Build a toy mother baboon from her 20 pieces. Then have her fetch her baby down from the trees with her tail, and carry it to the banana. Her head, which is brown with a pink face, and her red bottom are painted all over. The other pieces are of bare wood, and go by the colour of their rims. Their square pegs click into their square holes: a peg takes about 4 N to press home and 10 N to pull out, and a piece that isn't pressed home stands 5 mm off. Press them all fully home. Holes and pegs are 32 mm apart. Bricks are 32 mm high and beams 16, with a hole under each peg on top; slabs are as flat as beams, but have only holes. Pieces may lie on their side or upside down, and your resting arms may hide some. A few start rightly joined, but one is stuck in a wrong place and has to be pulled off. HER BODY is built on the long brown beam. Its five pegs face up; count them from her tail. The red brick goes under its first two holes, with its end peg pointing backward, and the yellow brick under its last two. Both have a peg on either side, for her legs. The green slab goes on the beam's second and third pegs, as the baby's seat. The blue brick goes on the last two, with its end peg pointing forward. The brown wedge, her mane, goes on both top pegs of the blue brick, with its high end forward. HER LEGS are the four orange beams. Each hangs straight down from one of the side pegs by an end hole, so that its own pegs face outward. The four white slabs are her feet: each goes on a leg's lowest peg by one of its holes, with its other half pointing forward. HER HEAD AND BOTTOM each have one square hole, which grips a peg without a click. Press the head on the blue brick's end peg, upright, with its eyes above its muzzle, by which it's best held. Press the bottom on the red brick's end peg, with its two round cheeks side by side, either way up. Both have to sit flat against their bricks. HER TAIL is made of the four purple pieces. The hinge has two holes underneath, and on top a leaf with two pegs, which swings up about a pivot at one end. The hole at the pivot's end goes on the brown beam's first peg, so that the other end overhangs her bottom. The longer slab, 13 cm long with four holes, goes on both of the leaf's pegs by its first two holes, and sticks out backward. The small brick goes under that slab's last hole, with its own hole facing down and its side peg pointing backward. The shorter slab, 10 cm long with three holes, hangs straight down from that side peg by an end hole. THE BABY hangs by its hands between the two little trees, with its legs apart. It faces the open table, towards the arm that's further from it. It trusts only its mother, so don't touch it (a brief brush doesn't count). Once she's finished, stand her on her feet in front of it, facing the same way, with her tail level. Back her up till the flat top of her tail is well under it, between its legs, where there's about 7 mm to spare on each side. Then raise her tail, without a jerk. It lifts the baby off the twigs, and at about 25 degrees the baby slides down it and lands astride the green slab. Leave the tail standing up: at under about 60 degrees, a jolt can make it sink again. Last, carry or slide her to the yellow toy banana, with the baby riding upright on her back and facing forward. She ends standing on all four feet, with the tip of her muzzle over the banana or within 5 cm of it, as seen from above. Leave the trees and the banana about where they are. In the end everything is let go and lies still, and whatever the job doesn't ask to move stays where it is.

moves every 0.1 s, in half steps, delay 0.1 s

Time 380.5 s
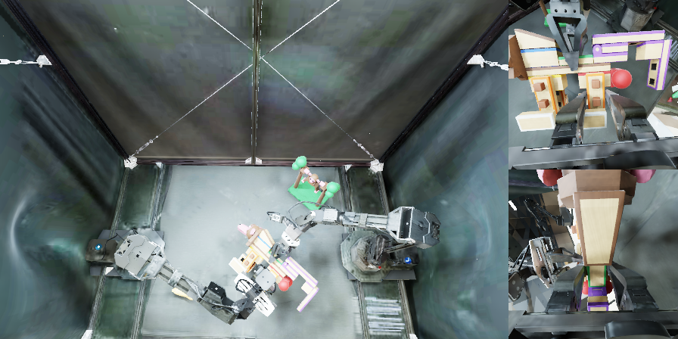C563 R513771294432552448541585532031 L515772279555569547569493428030

hold
R499496498498500499490 L501502504498496499490
R500492494 L503508511500494500490
R498490493496500501490 L502512515499494502490
R496486491 L503510519499494502490
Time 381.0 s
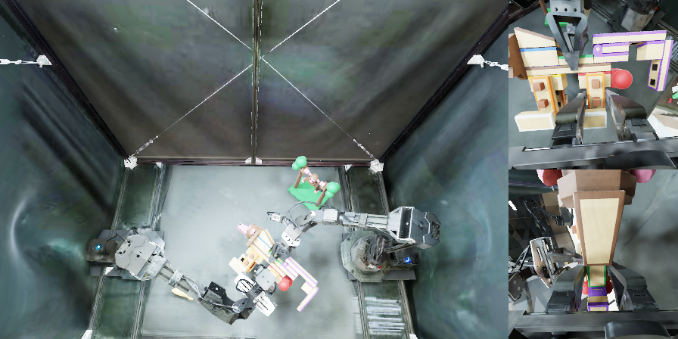C563 R513771294432552448542585532031 L515773279555569547570493429030

R497484489 L503512521499494502490
R497486489494500500490 L505514522499492502490
R497482489493500502490 L504516524499492502490
R497484489495498503490 L506516524499494502490
R497484489 L505514522499494502490
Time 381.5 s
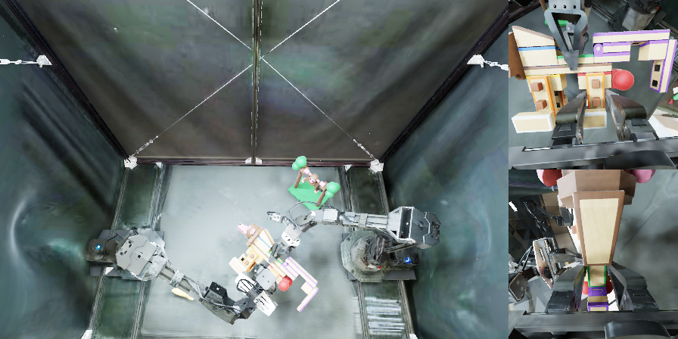C563 R513771294432552448542585531031 L516774279555569547571493430030

R497484489 L502514523499494504490
R496484491 L502512523499494504490
R496484491 L502512523499492502490
R498488493 L501508519499494502490
R497492495499500502490 L500506515
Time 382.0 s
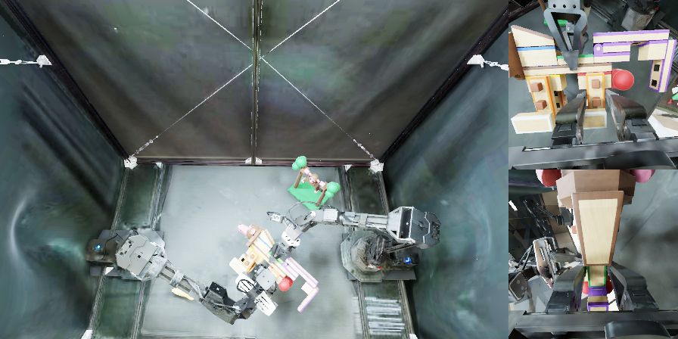C563 R514771293433552447542586531031 L516774279555569547570492430030

R499496498 L499504510498496501490
R498498499 L498502506
L500502506
L500504506
L500504508
L500504508
L500504508
L500506506
L500506506
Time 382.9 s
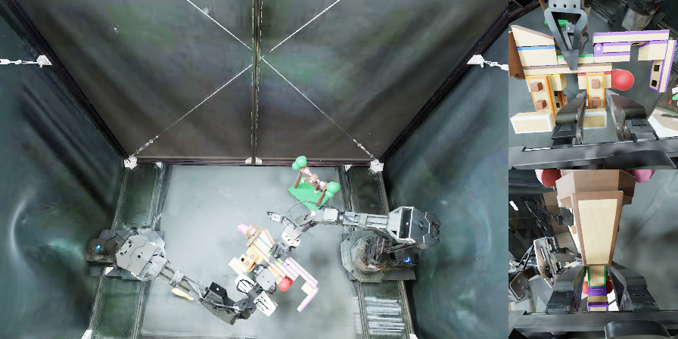C563 R513770293432551447541586531031 L516773279555569547571492430030

L500506506
L500504508
L502506509
R499504504502502499490 L499502502498498499490
R500506506 L499500498498500499490
R502510509505502497490 L498496493
R502512509 L498496491
R501512511 L499494489498502499490
R503514513507502498490 L498492485
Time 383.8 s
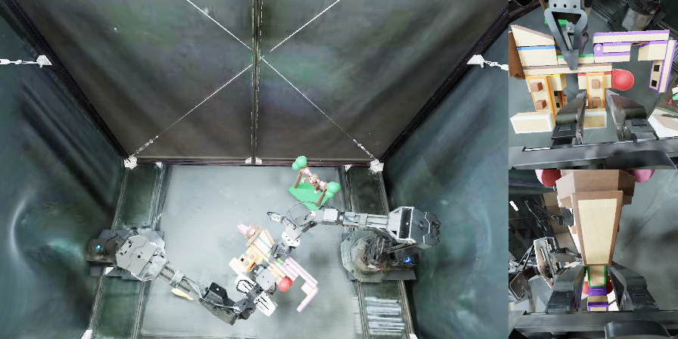C563 R513771293432551448541586531031 L516774279555569547571492430030

R503514513505502497490 L498490485
R503514513505502497490 L500490485
R503514513505502497490 L499492487
R505514514505502497490 L499492487
R505514514505502497490 L499492487
R505514514505502497490 L499492487
R503514511 L501492488
R504514509 L501492488
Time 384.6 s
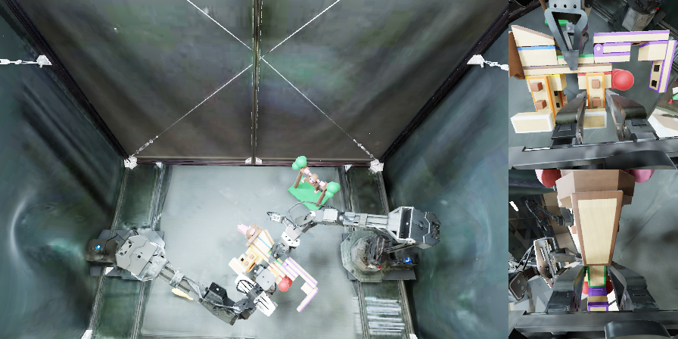C563 R513771293432551448541586531031 L515773279554569547571493430030

R504514509 L501494488
R504512509 L499494489
R504510509 L499492489
R504510509 L499494489
R504510507 L499492489
R504512509 L501494490
R504510509 L501494490499504498514
R504512509 L499492487499504498507
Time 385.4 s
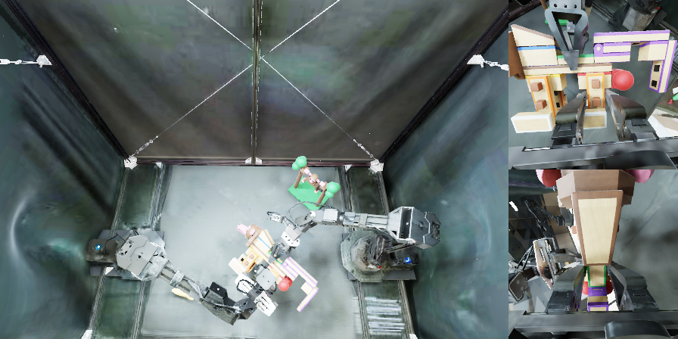C563 R514771294432552449541585532031 L515774278554570547571492430035

R504510509 L499492487
L500494500
R498498491 L503494511
R498498491 L501494511
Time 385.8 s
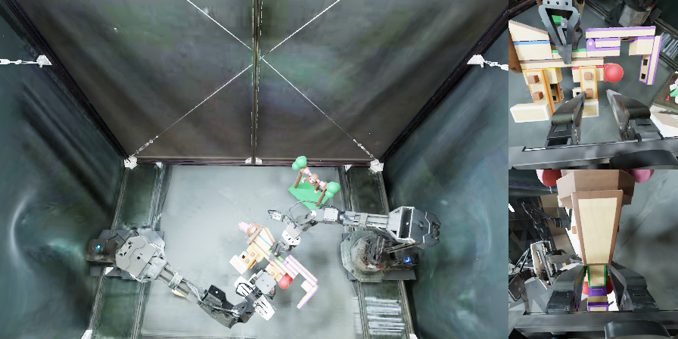C563 R514772296432554450542584533031 L515773276555570546569492428037

R498498493 L500494508
R497498495 L502496509
L500498508
L498496506
L495496503
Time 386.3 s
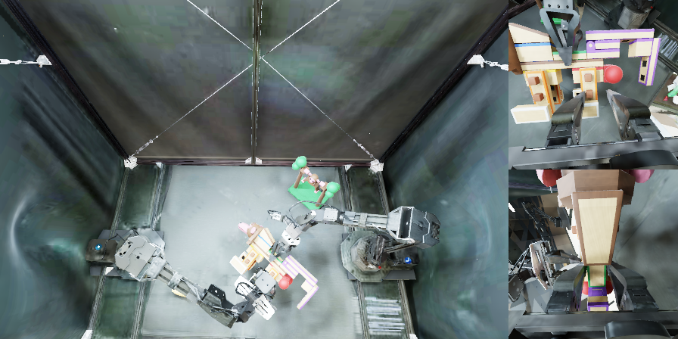C563 R514772295432553450542585532031 L515772276556569545569491428037

L491488496
L484482490
R499496498503494503490 L476472479
R501498498509490504490 L471464468
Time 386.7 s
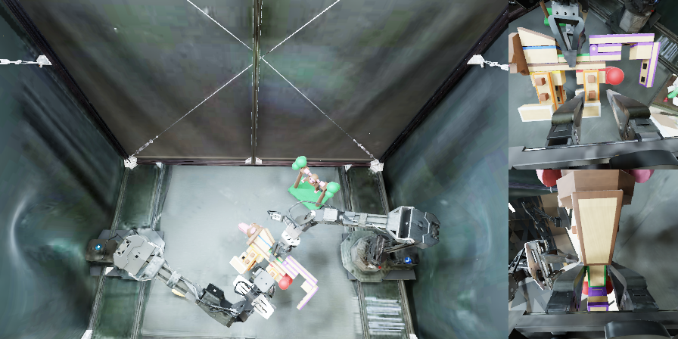C563 R514773295432553449542585532031 L513770276555569547570491430037

R501498498519480507490 L470460465
R500498500527472509490 L469462469501500502500
R501500502534460511490 L475472477
R505502505540454513490 L481480485
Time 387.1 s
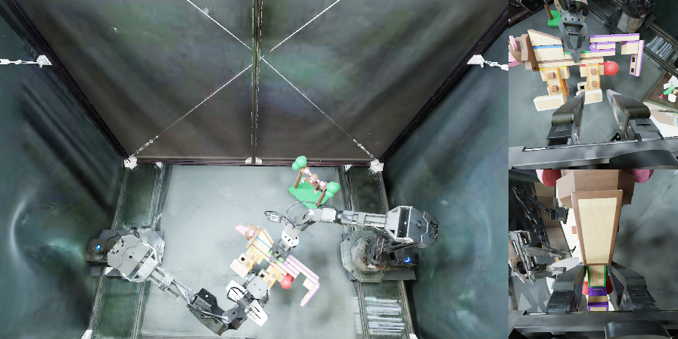C563 R515773294439559446530579553031 L508763271555569547571492430037

R505504512542452513490 L488492489
R505506520544452514490 L494496492
R506508524545452512490 L498500493
R506508533545452510490 L498500493
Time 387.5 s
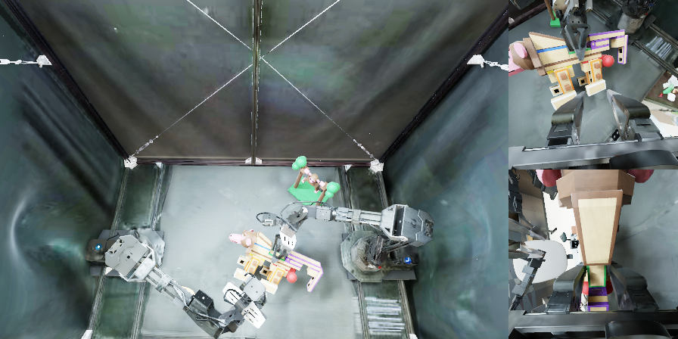C563 R516775296450567446508566574031 L507762271555569547571492430037

R506508539544452507490 L500500494
R509508546544452507490 L500500494
R509508552544454505490 L499502496
R507506560544454505490 L499504496
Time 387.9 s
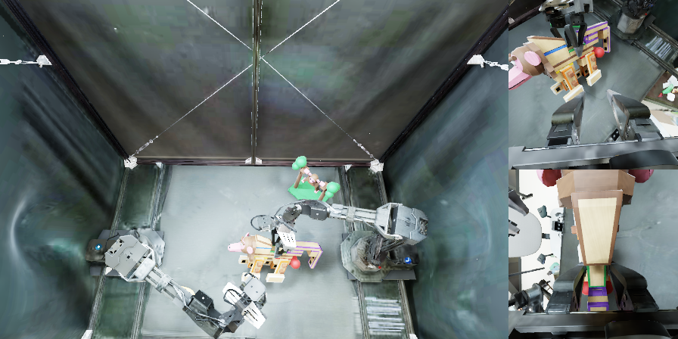C563 R518777302462579451481545587031 L507761271555569547571492430037

R507502568545456501490 L499504498
R508502574546456499490 L501504498
R506496582548456500490
R506494588548456498490 L500504500
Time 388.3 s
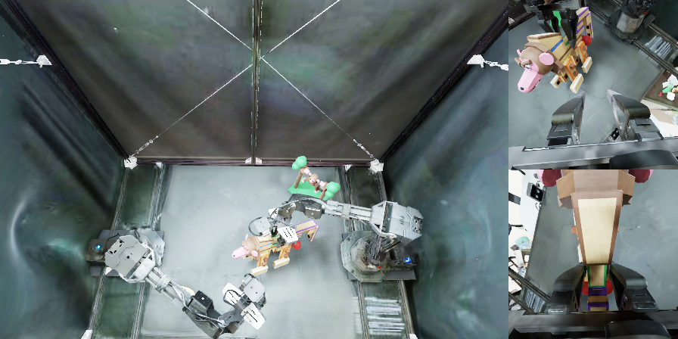C563 R521779314476591467452519586031 L507761270555569547570492429037

R506492588547460496490
R506492588543464493490
R505504578535472493490
R504516565528478495490 L500504500
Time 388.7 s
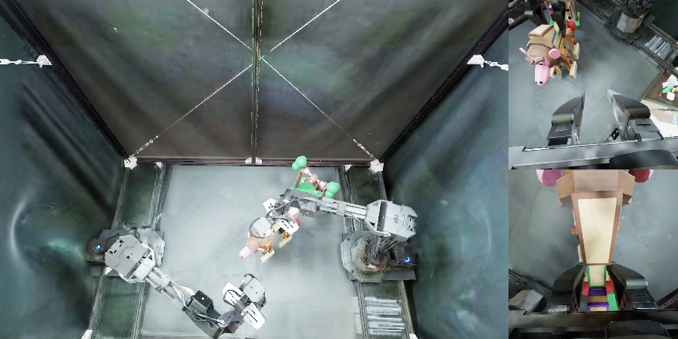C563 R522780326485597482436504576031 L507761270555569547570492430037

R501524544519488499490
R501528529512494501490 L500504500
R501524519506498500490 L500504500
R507518514
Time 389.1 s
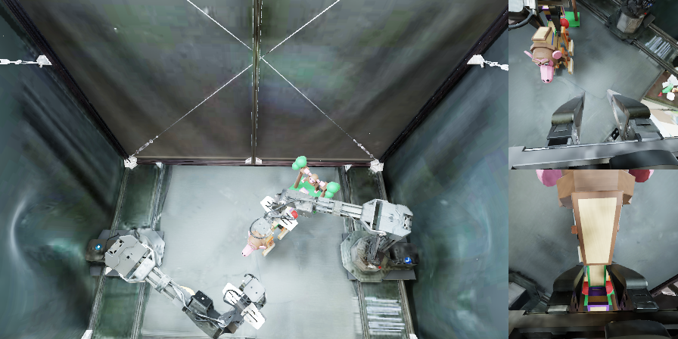C563 R522784330487598488431499572031 L507761270555569547570492430037

R507512512
R507506512
R507504512
R508502510
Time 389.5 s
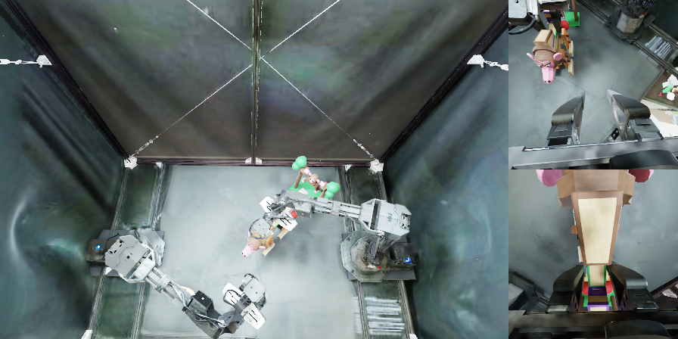C563 R522785330487598488431499572031 L507761270555569547570492429037

R508502510
R508502510
R506502510
R504500507
hold
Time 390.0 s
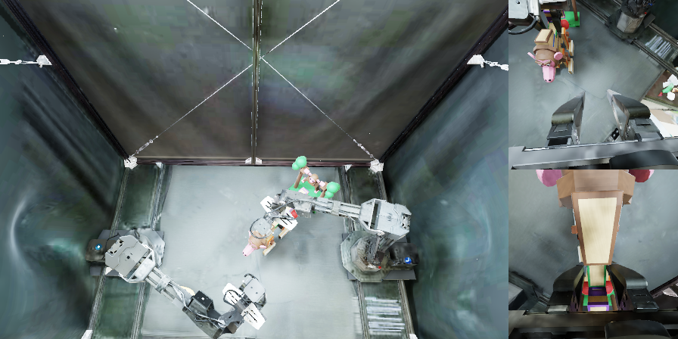C563 R523786331488599489431499572031 L507761270555569547570492429037

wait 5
R499496498
hold
hold
hold
R498504499
R498510499
R501516498
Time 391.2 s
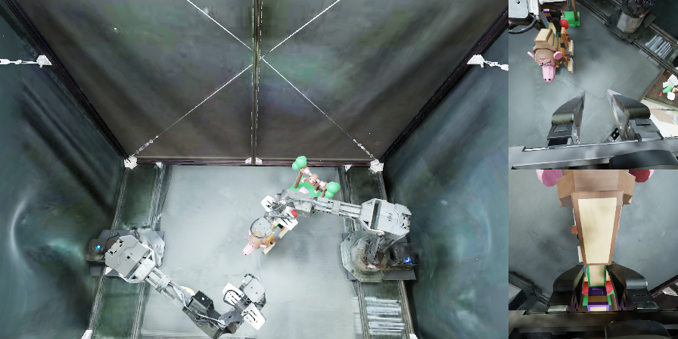C563 R522786332487599490431498573031 L507761270555569547570492429037

R499518498
R499514498
R501514496
R501514496
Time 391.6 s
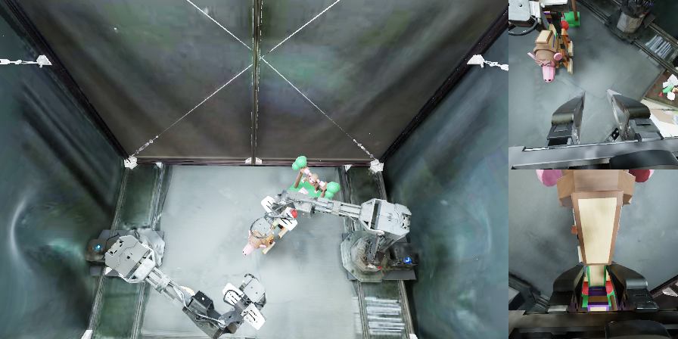C563 R522787332486599490431498573031 L507761270555569547570492429037

R501512496
R501510496
R501510496
R501510496
R501508496
R499508498
R499508498
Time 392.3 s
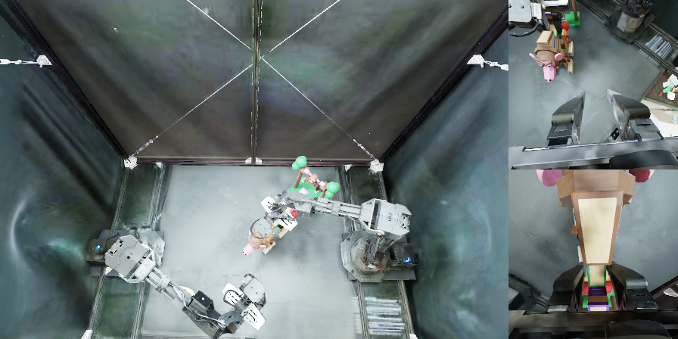C563 R523788332487599490432498573031 L507762270555569547570492429037

R499504498
hold
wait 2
R503498505
R510498511
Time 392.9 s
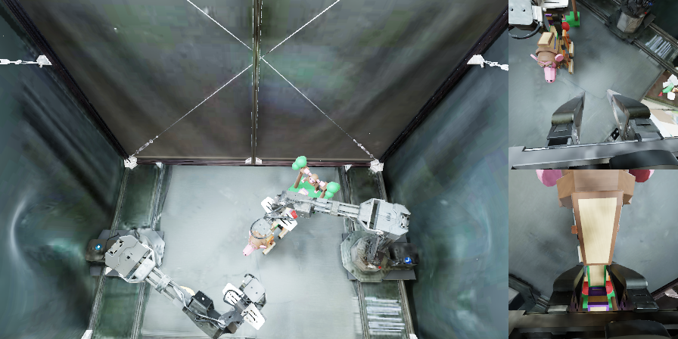C563 R523788331487599490431499573031 L507762270555569547570492429037

R510498511
R515498514
R518498519
R523498524
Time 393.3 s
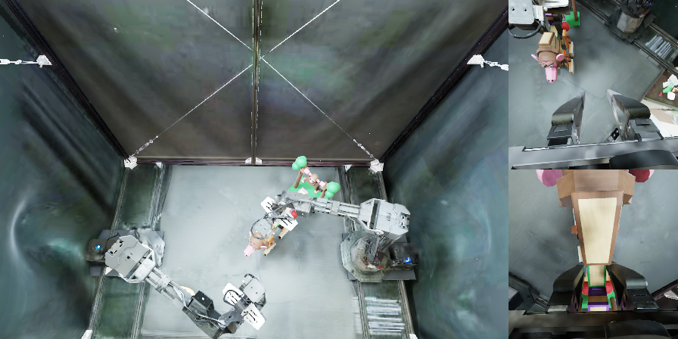C563 R523788332487599489430499571031 L507762270555569547570492429037

R525498529
R527500530
R528500534502506501490
R528500534502506501490
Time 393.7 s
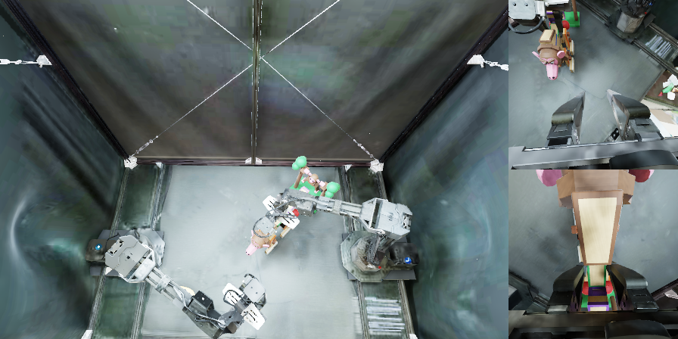C563 R525788333487598488429499571031 L507762270555569547570492429037

R528500536502506499490
R528500534
R528500534
R528500534
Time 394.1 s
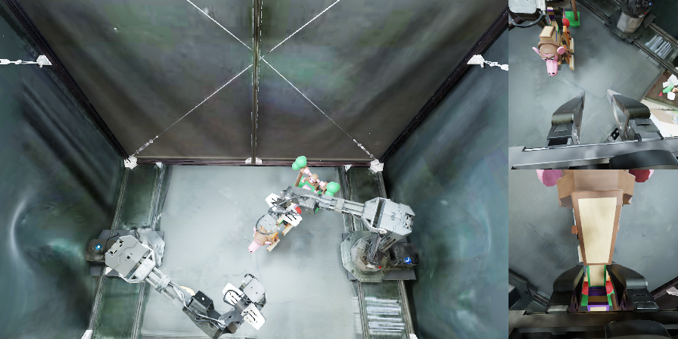C563 R528788336486598488430499571031 L507762270555569547570492429037

R529500532
R529498532
R529498532
R529500530
